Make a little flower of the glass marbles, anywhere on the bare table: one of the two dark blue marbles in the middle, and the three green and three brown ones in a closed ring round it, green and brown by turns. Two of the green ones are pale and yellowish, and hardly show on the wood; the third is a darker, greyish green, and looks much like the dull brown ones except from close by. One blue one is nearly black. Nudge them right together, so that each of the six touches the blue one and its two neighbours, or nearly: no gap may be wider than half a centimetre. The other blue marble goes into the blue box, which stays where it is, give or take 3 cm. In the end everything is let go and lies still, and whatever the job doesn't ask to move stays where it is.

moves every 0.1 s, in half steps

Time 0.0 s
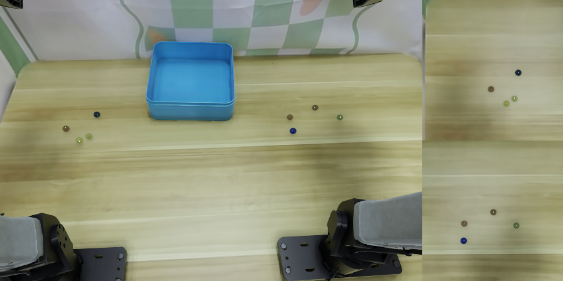C558 R565561345498587549600499506098 L427562339495588548600501509098

R487526498490494499460
R475552496481488494460
R468574492477484495460
R468580495478486494471
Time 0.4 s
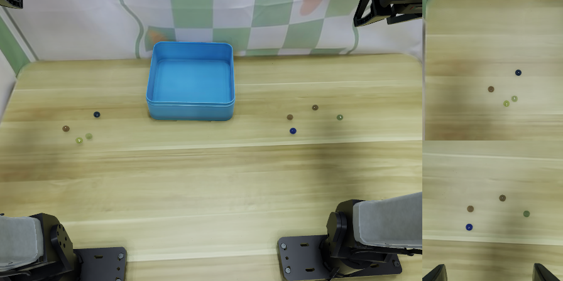C558 R561570343495591540599500513040 L427562339495588548600501509098

R470580496482488492484
R479550500490492494500
R483552498488494495500
R483560502488492495500
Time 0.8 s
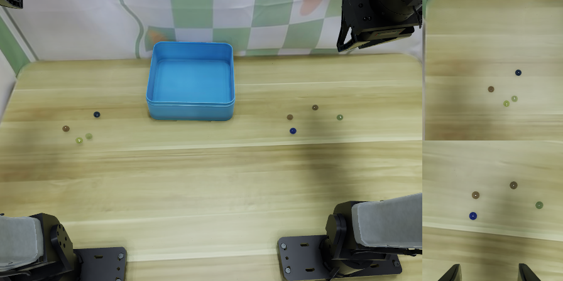C558 R557580343495595532598499519031 L427562339495588548600501509098

R477580499483490494500
R484556500488494495500
R486558499488492495500
R488564502488492495500
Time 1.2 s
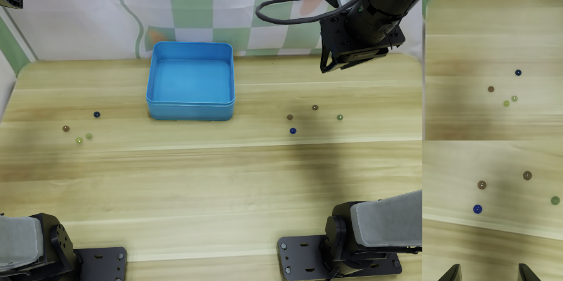C558 R555589342496597525597498524031 L427562339495588548600501509098

R483582498483490494500
R488560500486492496500
R492560498485490494500
R492564502485488494500
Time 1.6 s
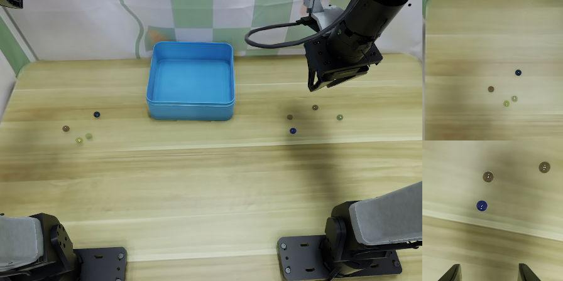C558 R553602342497599515596499527031 L427562339495588548600501509098

R493570499483484494500
R495566498480482493500
R496552500481480494500
R496542502485482494500
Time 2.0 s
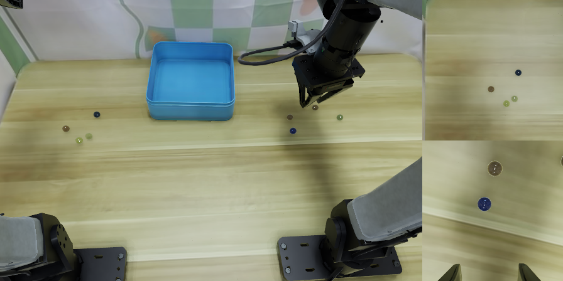C558 R552612341498600503594501534031 L427562339495588548600501509098

R494534501493486495500
R492528502498490496500
R491526500499492498500
R494526501
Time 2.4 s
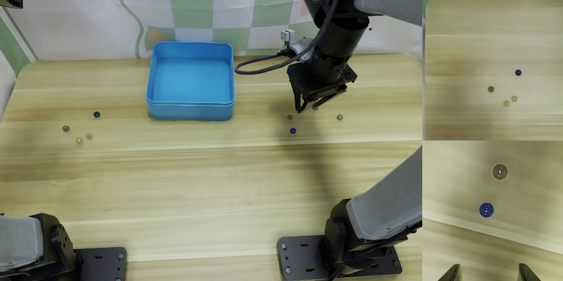C558 R551616341499600501593500537031 L427562339495588548600501509098

R494520501
R496518500
R496520500
R496522500
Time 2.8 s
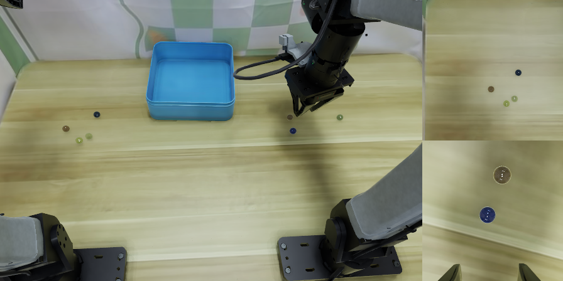C558 R551619341499600501593500537031 L427562339495588548600501509098

R496520500
R496514502
R496510502
R496508502
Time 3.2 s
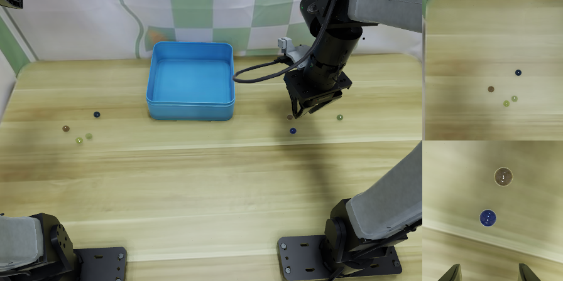C558 R551620341499600501593500537031 L427562339495588548600501509098

R498506501
R496506502
R496506502
R496506502
R496506502
R496506502
R498506501
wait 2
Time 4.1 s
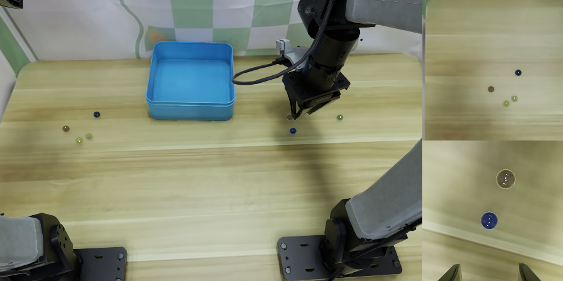C558 R550621341500600500592500538031 L427562339495588548600501509098

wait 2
R499526498
R499546498
R501546493
R501540493
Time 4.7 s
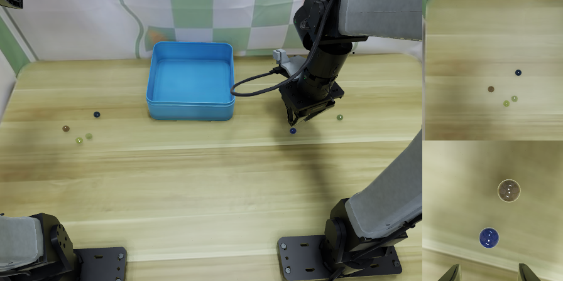C558 R550628341500600501592500539031 L427562339495588548600501509098

R499534498
R498532496
R500528496
R501520497
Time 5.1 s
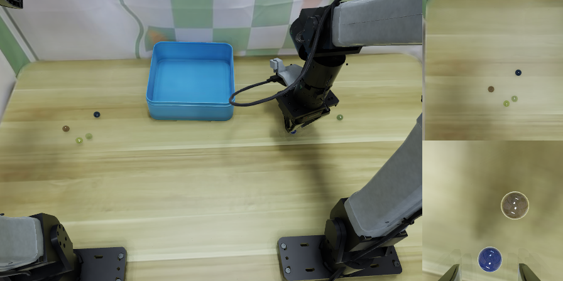C558 R550633341500600501592500539031 L427562339495588548600501509098

R501512497
R501510497
R500514500
R500516500
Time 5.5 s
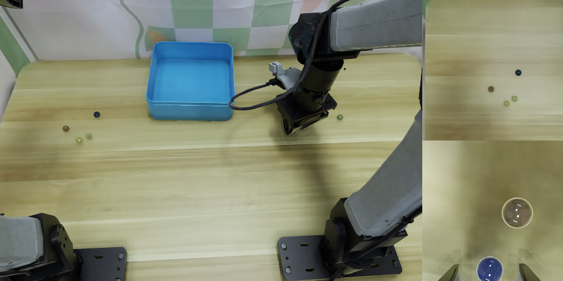C558 R550635341500600501592500539031 L427562339495588548600501509098

R501518497
R502510499
R500504500
hold
